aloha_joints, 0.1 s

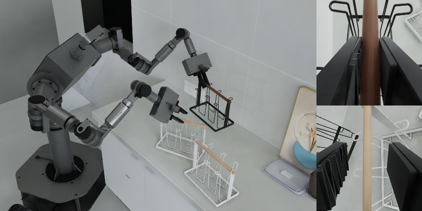R joints 36 46 38 -83 64 79 75, 598 -108 229, 56 44 -70, -11 -79 -60, 38. L joints -50 106 -134 -71 40 110 44, 632 218 224, 54 -39 -75, -62 -79 -3, 14. Camera 956 -1411 1213, -28 78 -56, 94 34 0
[-0.880, 1.848, -2.346, -1.232, 0.701, 1.918, 0.759, 0.19, 0.635, 0.811, 0.655, -1.446, 1.110, 1.377, 1.315, 0.52]

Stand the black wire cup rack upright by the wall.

[-0.905, 1.847, -2.392, -1.084, 0.699, 1.788, 0.700, 0.00, 0.635, 0.811, 0.655, -1.446, 1.110, 1.377, 1.315, 0.52]
